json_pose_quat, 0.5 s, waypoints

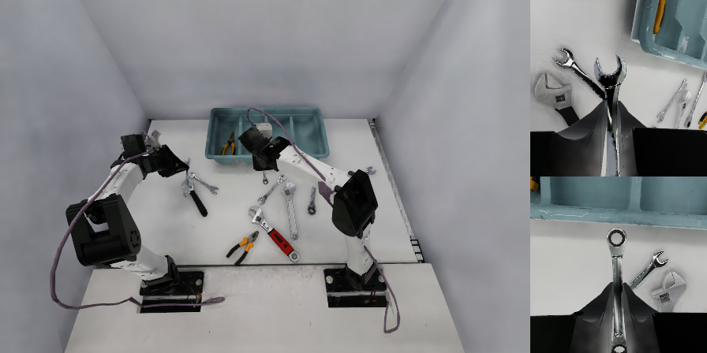R 387 -3 141, 65 2 -76, 8 -100 4, 10. L 390 296 125, 64 -38 -66, 18 -77 62, 12. Camera -109 9 852, 53 -2 -85, -2 -100 1
{"right": {"position": [0.387, -0.003, 0.141], "rotation": [0.003, 0.938, 0.042, 0.345], "gripper": 0.010}, "left": {"position": [0.390, 0.296, 0.125], "rotation": [0.281, 0.891, 0.193, 0.300], "gripper": 0.012}}

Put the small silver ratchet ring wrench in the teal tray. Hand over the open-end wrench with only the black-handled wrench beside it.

{"right": {"position": [0.468, -0.028, 0.161], "rotation": [-0.014, 0.919, 0.029, 0.394], "gripper": 0.000}, "left": {"position": [0.383, 0.243, 0.168], "rotation": [0.405, 0.835, 0.206, 0.311], "gripper": 0.000}}
